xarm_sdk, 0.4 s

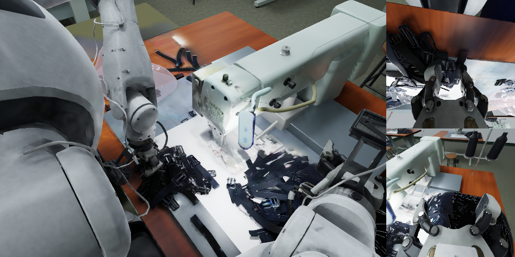R 456 -354 322, 94 22 -25, 24 -97 2, 120. L 214 60 14, 0 0 -100, -14 99 0, 37. Camera 50 -396 720, 39 53 -75, 81 -59 0
right.set_servo_cartesian([456.2, -354.2, 321.8, 175.3, -75.6, 18.3])
right.set_gripper_position(850)
left.set_servo_cartesian([214.4, 60.2, 14.0, 179.8, 0.0, -171.7])
left.set_gripper_position(260)

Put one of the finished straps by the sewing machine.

left.set_servo_cartesian([214.9, 58.9, 14.2, 180.0, 0.0, -171.7])
left.set_gripper_position(0)
